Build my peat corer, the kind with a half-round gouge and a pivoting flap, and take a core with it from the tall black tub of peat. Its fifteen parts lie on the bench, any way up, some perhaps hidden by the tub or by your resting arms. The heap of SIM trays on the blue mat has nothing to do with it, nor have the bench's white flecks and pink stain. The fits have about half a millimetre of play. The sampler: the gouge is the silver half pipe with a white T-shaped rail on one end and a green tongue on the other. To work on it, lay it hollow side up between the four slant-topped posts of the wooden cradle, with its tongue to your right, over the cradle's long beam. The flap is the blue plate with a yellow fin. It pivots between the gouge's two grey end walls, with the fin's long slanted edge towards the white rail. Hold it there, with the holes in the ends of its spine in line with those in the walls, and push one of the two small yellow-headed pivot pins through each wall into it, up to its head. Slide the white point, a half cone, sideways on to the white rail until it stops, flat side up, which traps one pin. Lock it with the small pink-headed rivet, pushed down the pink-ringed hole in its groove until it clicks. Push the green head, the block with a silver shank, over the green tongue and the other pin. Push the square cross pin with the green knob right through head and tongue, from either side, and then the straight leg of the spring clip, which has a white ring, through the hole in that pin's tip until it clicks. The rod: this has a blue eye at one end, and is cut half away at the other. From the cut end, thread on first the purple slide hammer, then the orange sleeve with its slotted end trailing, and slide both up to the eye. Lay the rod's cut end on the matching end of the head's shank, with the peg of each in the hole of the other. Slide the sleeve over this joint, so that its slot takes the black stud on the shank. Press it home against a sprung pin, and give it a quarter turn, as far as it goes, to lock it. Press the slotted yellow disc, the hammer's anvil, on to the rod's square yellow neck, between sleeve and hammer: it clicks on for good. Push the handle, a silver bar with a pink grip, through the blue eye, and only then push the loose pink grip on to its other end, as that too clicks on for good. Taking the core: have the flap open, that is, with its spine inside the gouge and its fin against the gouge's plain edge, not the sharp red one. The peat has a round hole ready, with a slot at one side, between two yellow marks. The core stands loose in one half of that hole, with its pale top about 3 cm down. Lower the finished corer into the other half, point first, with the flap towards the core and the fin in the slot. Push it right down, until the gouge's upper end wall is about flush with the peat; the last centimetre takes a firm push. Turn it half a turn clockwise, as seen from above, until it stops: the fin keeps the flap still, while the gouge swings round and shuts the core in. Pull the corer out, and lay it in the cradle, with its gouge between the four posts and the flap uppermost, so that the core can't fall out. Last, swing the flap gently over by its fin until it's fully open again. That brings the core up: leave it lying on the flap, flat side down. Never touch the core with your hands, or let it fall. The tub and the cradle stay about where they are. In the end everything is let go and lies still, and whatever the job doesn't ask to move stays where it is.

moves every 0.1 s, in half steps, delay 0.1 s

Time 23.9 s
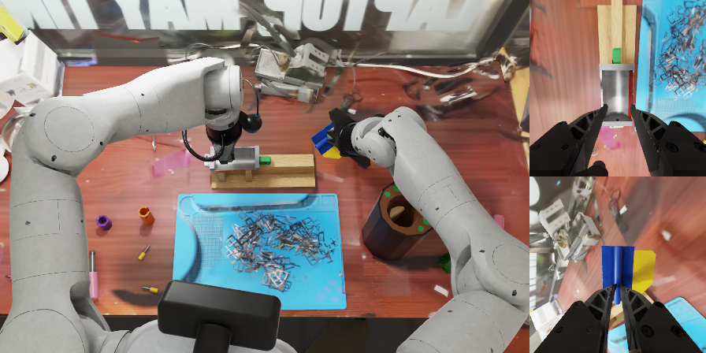C565 R538753397464578551545563436011e591682291 L485753387503600500501500400042e432651338

R439448483525528532490e523542440
R463434482527530530490e523534438
R480426479528532526490e521528438
R496426474525530520490e517522443
R502428471523526517490e514516449
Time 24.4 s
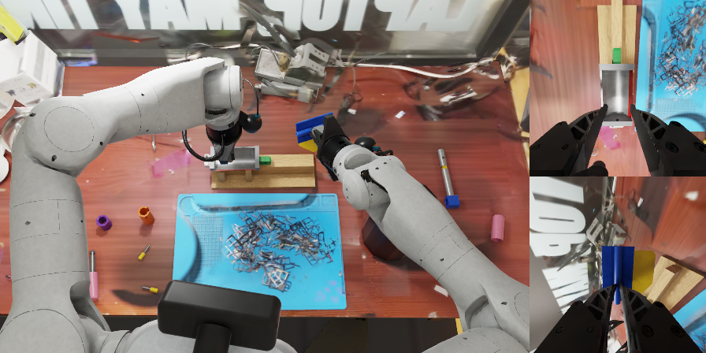C565 R531736393467552579509585448011e597690277 L485753387503600500501500400042e432651338

R508436474518522511490e512510458
R507452479513514508490e507506469
R504470487509508505490e505502481
R503490493e503500491
R497496496
